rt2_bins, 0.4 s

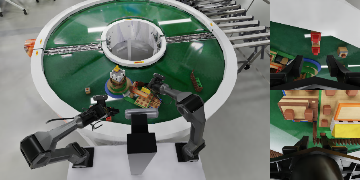R 397 -165 63, 40 -25 -88, 52 86 -1, 31. L 210 166 123, 41 -1 -91, -4 100 -3, 51. Camera -181 28 920, 57 -4 -82, -5 -100 1

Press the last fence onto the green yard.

0 128 129 136 128 128 128 159 128 128 128 128 128 128 103
